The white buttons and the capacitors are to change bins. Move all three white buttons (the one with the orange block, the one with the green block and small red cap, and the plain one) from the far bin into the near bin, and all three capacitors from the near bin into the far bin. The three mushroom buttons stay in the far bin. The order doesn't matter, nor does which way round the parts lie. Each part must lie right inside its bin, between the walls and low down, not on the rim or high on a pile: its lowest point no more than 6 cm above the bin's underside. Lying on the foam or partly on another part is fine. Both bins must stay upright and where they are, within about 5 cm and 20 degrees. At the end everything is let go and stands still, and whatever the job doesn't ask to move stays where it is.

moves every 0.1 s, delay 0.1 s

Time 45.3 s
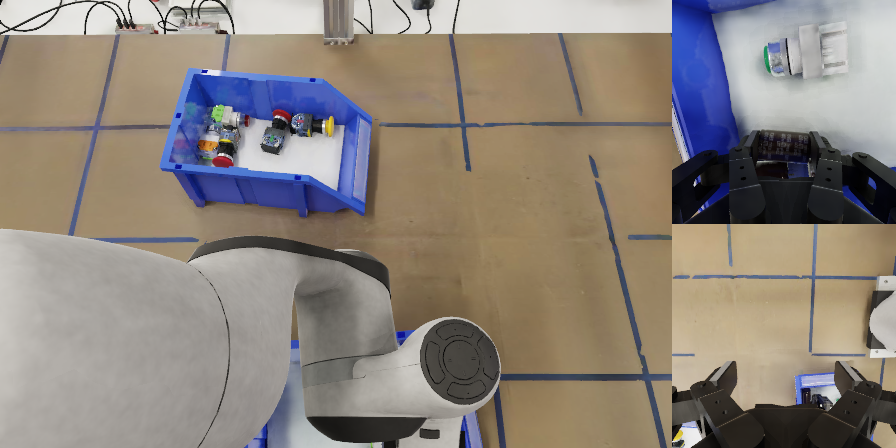C566 R591605293501600497501497400085e591533175 L524688265499600501400499506043e445543246

L501504500499500501460
L499504499499500501460
L498504499
L498504499
L498504499
L498504499
L498504499
L498504499
L498504499
L498504499
L498504499
L498504499
L498504499
L498504499
L496497498
L494491497
L494475496
L494460496
L494436496499492501490
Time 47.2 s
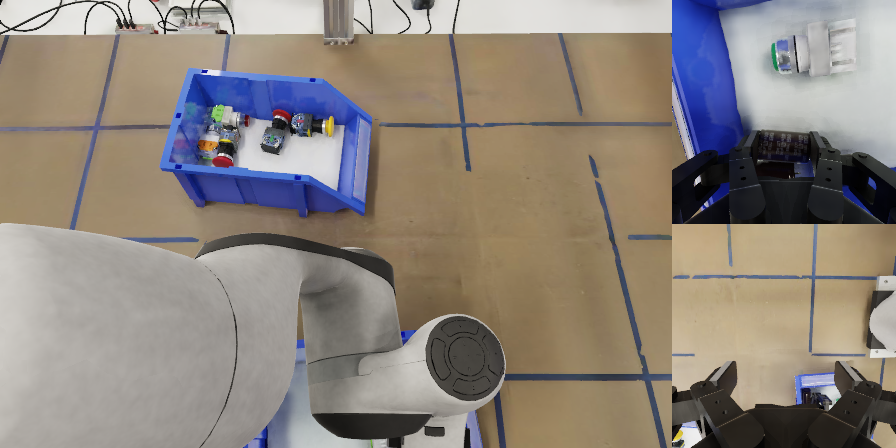C566 R591605293501600497501497400085e591533175 L525687265500600501400500505043e445543245

L493417497500486501490
L485408512501478501490
L476407526501472501490
L465425546501469501490
L459445560500469501490
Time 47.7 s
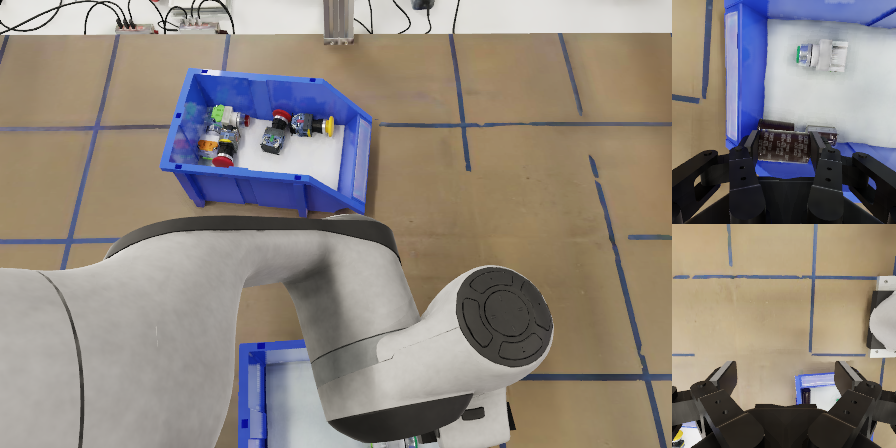C566 R591605293501600497501497400085e591533175 L526662270500600500402500482043e436534237

L457469569499472501490
L459485572497475501490
L463494571496477500490
L468497570496478500490
L473499570495479499490
